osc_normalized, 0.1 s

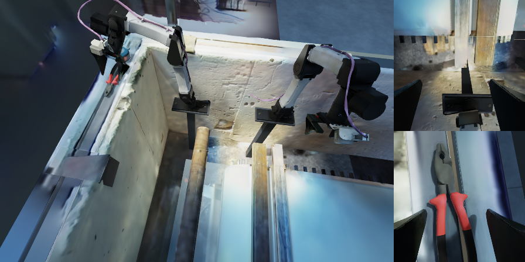R 110 -580 939, 81 -21 -54, -14 -98 17, 76. L 272 294 928, 46 1 -89, 1 -100 -1, 87. Camera 664 -124 1549, -48 -6 -88, -14 99 1

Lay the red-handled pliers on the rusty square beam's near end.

[0.001, -0.001, 0.002, 0.004, -0.001, 0.004, -0.73, 0.000, 0.000, 0.000, 0.000, 0.000, 0.000, -1.00]
